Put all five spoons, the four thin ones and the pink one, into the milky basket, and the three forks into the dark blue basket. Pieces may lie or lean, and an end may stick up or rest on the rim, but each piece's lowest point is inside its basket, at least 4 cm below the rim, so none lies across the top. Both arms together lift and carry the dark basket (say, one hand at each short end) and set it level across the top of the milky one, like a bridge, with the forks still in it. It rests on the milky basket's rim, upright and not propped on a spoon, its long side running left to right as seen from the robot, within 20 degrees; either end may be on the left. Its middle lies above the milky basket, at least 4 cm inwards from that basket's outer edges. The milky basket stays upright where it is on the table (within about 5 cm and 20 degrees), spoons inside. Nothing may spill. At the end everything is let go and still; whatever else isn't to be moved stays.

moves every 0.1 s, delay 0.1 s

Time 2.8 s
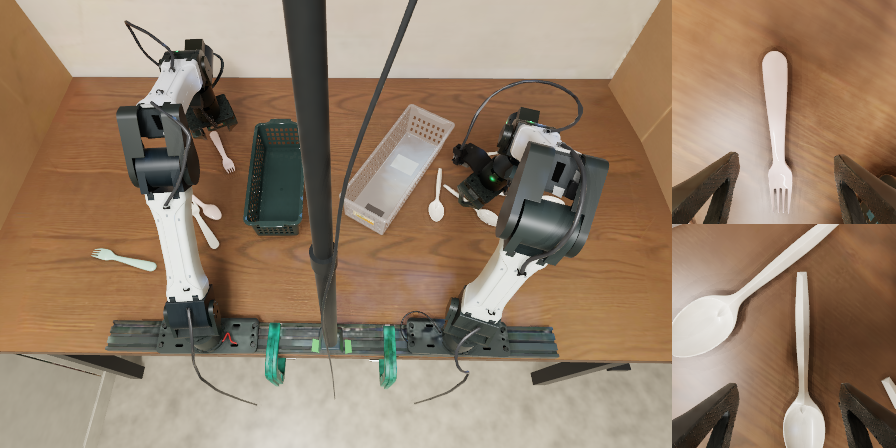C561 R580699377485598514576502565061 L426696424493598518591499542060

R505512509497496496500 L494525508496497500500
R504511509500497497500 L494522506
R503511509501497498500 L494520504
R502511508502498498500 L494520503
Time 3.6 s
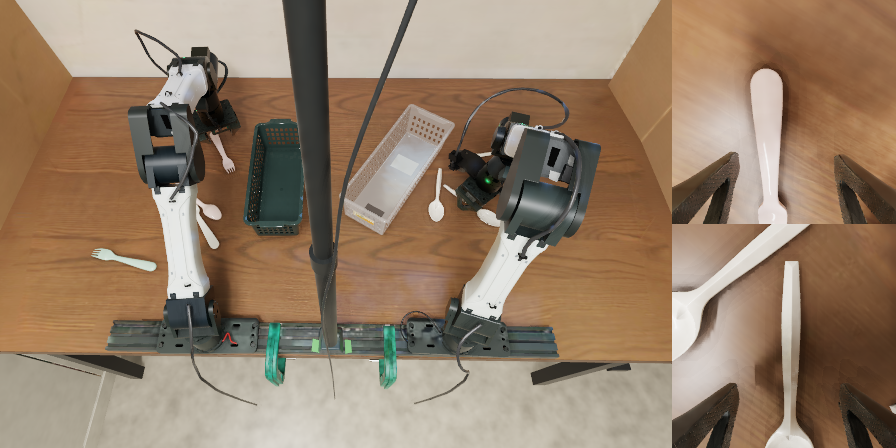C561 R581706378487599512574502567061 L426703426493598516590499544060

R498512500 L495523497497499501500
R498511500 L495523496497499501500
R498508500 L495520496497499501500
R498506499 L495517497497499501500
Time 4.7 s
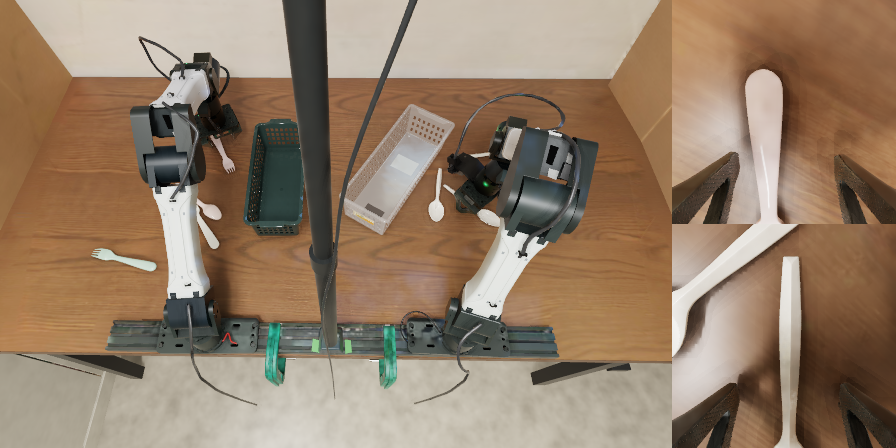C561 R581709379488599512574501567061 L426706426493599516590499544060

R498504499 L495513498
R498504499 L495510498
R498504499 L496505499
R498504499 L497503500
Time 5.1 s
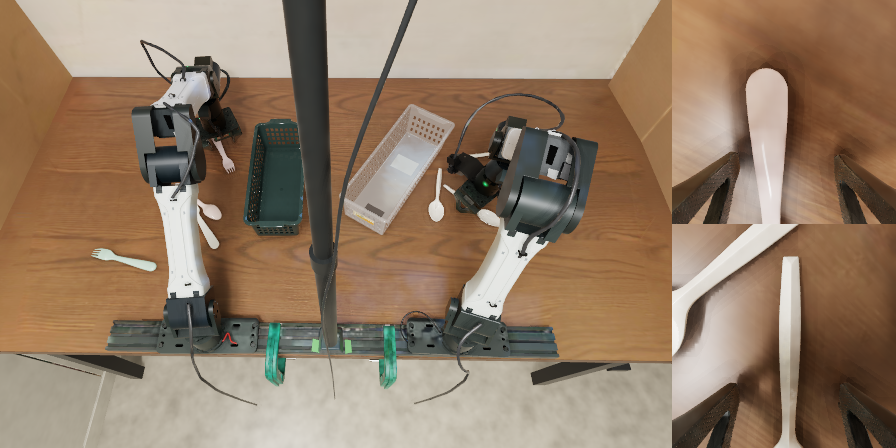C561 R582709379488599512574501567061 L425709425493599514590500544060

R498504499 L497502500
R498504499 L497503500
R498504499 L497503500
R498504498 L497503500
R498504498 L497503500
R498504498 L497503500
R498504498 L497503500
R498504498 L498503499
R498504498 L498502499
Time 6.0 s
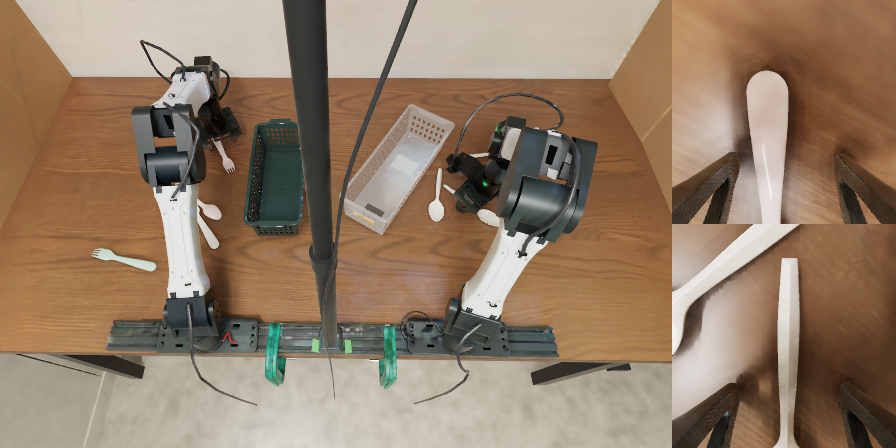C561 R582709379489599512574500567061 L425709426493599514590500544060

R498504498499499501473 L494502496499499500474
R498504498499499501473 L490502494499499500474
R498504497498499501460 L491503493499500500460
R499504497498500500465 L495503493498500500465
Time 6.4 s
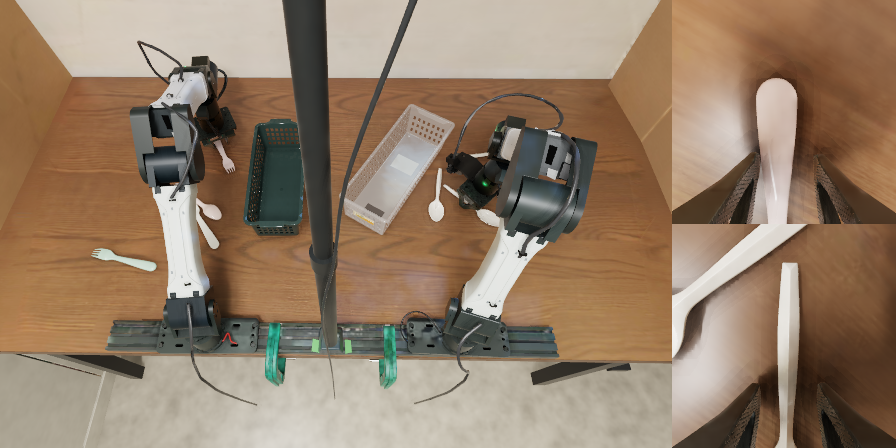C561 R581709379488598513573500568027 L423709426492599515589500546027

R499502496498500500480 L500503493498501500481
R499501496498500500491 L501502493498501500482
R499501496498500500491 L500503493498501500482
R499501496498500500491 L500503493497501500482
R498479497 L502481492
R497458498 L503459492
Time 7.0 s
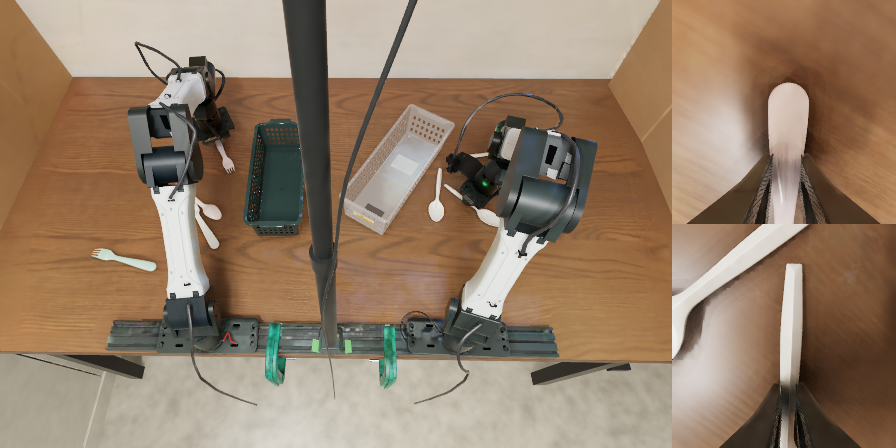C561 R581709379488599512573501568010 L422709426492599515589500546018

R498444507501507499491 L508437495500505500490
R501433524509513497491 L512420504506509500490
R501437527511518496491 L520422502508512500490
R500447522510520497491 L526426501509513500490
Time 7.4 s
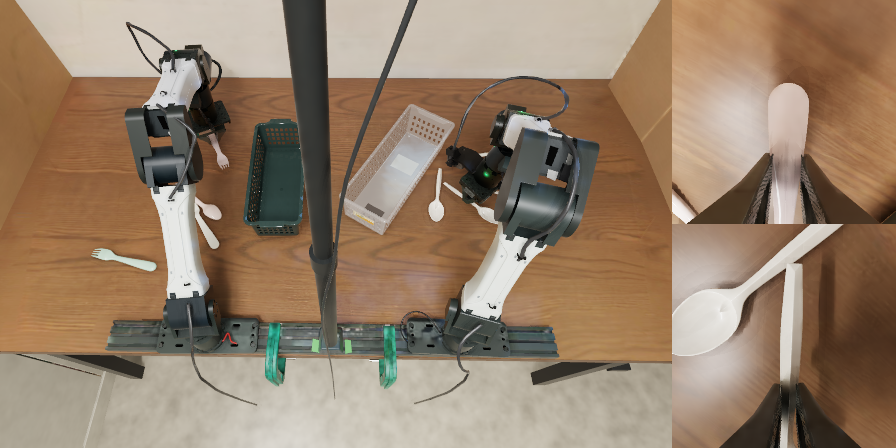C561 R578699376486599504576508565010 L423698420492600506590504544018

R499454518508521497491 L533429498509514499490
R501462515507518497491 L530442500509512499490
R500460517508518497491 L534451495509512499490
R498459518508519498491 L539457489508512498490
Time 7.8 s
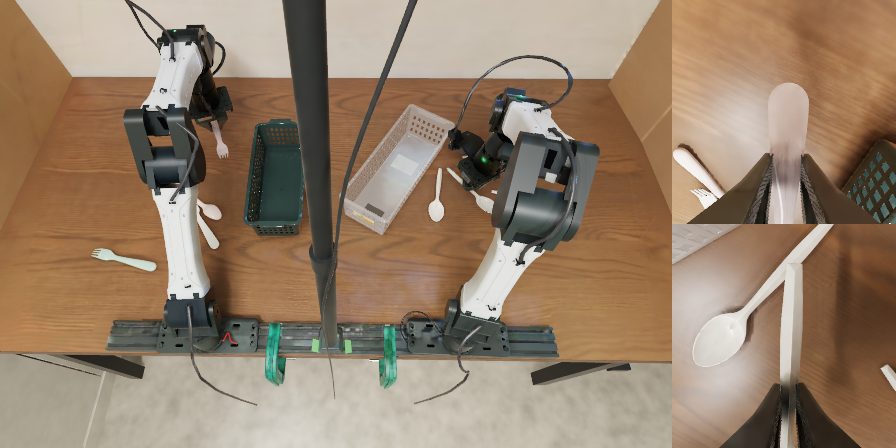C561 R577692379489599506585506552010 L428686419492599509593504535018

R495456519508520498491 L547459481506513498490
R497460518509517498491 L540464487506511498490
R496462518508517498491 L540471486505511498490
R494462518508519498491 L541477483505511498490
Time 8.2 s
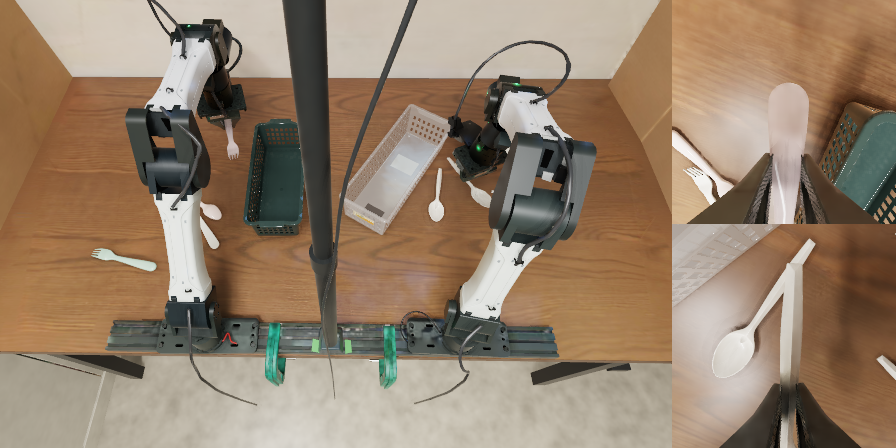C561 R574687382491599507592505540010 L439680414493599511596504526018

R492461521508520497491 L546479478504512497490
R494467518507517498491 L540476483505510497490
R494471518507518498491 L539477483505509497490
R492475518506519499491 L540481482505510497490
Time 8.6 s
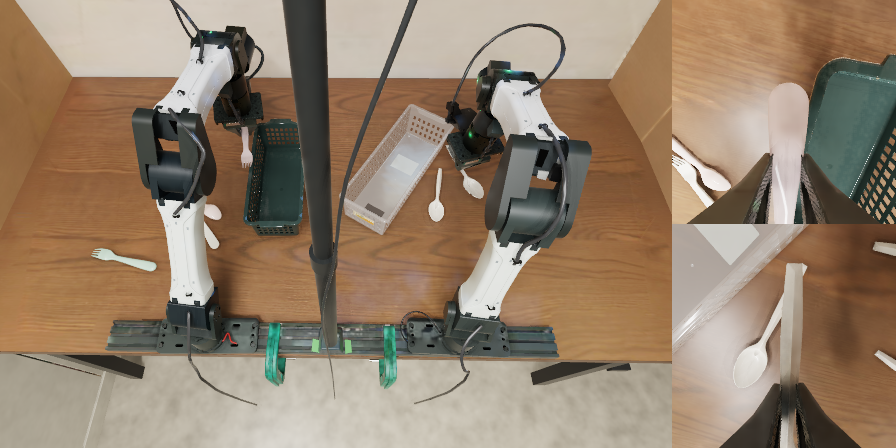C561 R570681386494599511597503525010 L450680409494599511599504516018

R488476520505521499491 L546485477505511497490
R492479518505518499491 L539483482505509497490
R490481520505520499491 L533492484504508497490
R487482522504523499491 L529502486505507497490
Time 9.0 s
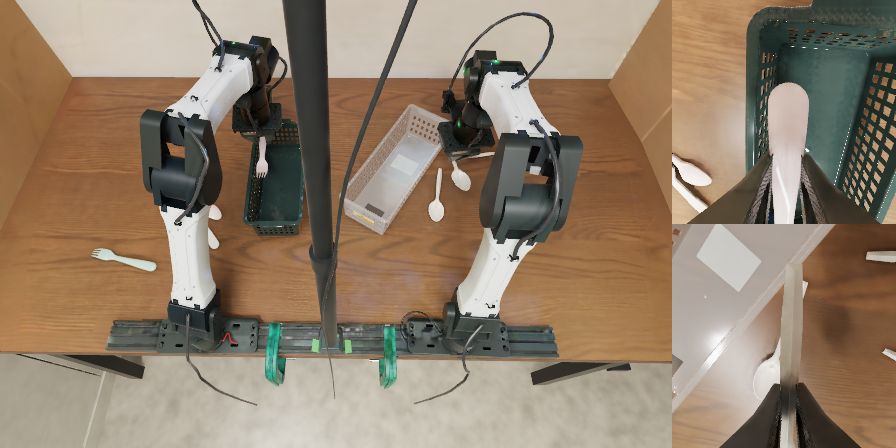C561 R566679390497599512599502511010 L461682404496599513600503506018

R487483522505522499491 L525504485503507497490
R484484523505525499491 L519506487503505497490
R483484526505528499491 L513506494504503497490
R481485527505529499491 L509511495504502497490
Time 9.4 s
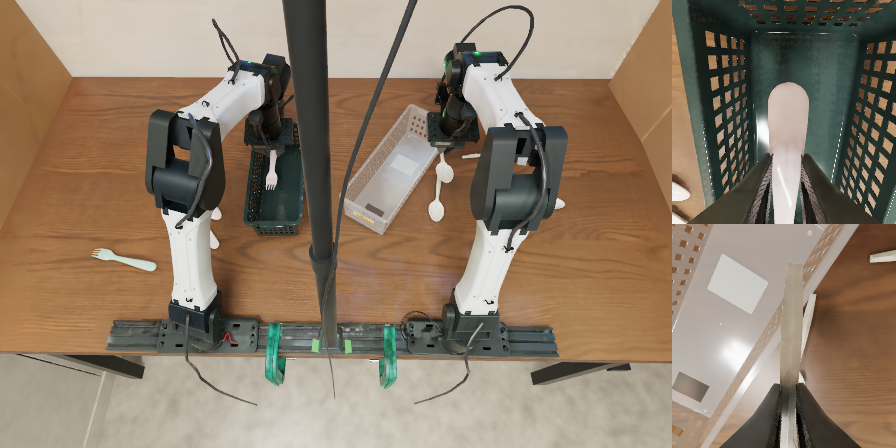C561 R559678395500599511600501492010 L465691401496599513600503502018

R484487525505527499491 L509512495503502497490
R489486521505524499491 L509510495502502497490
R494485518506520499491 L510505496502502497490
R495486516506518499491 L510504496502502497490
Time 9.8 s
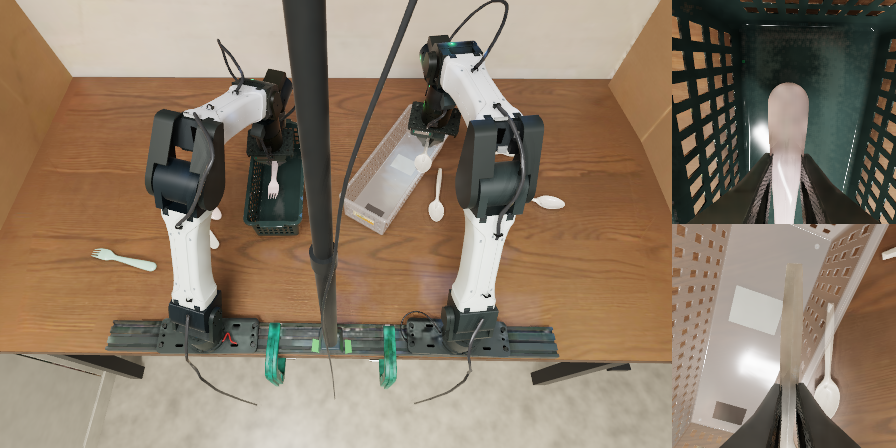C561 R553679400503599510597499474010 L464698401497599515600503502018

R496487514506516499491 L510505496501502498490
R496488514506514499491 L509504495
R497488512505512499491 L510504496
R498487513505511499491 L510505495
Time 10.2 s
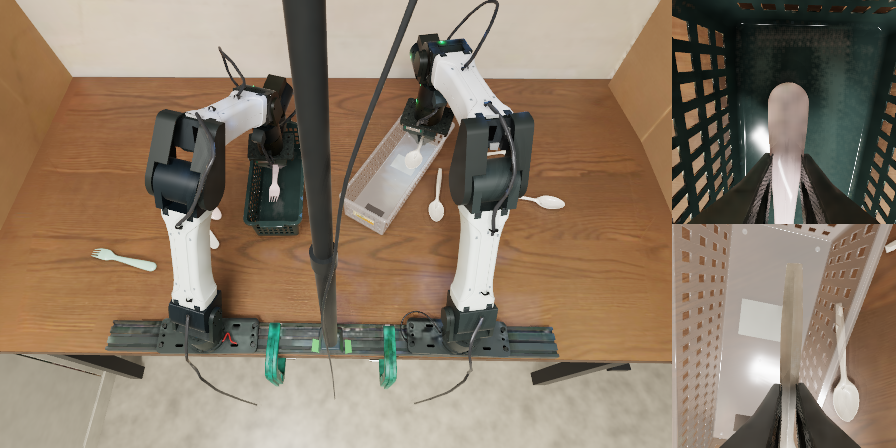C561 R550681403505599509592499462010 L464701401497599516600502502018

R498487512505510499491 L510506496
R498487513506510499491 L510506496
R498486511506509499491 L510504496
R500485510505507499491 L509501495
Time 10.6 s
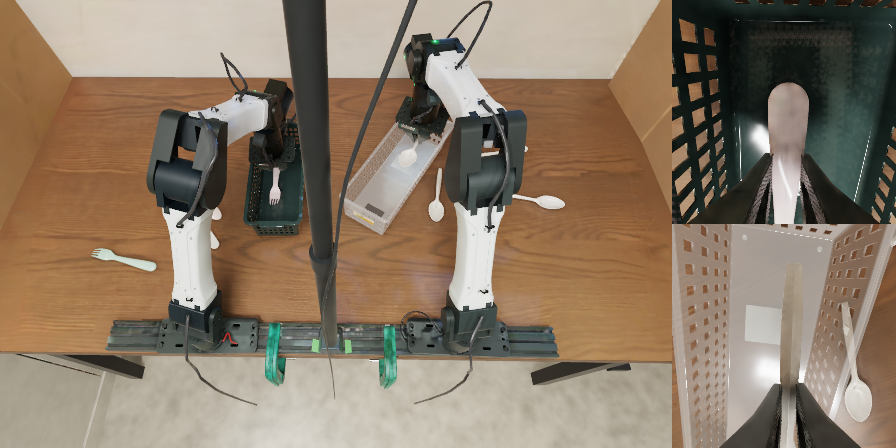C561 R549682404506599509590498456010 L464704401497599516600502502018

R502484509505506499491 L510498496
R503484509505504499491 L510496496
R503485508506504499491 L510496497
R503485508506503499491 L510496497
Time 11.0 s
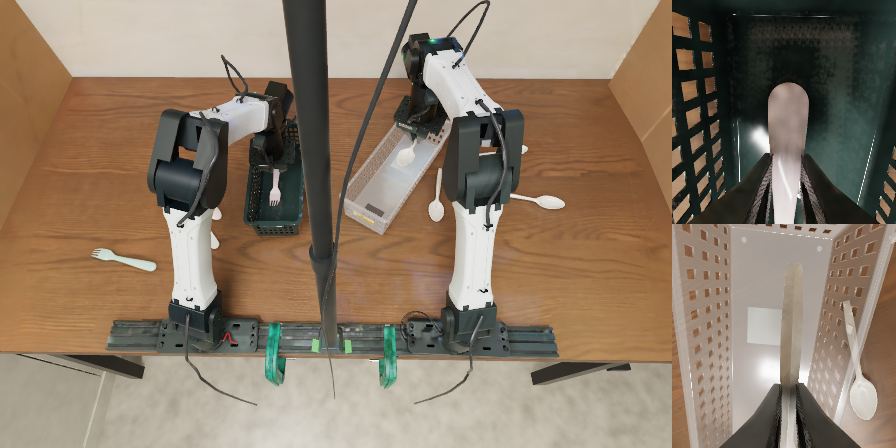C561 R548682404507599509589498454010 L464704400497599516600502502018

R503485506505503499491 L510496497
R503485506505503499491 L510496497
R503485506505503499491 L510496497
R503485506505503499491 L509496497
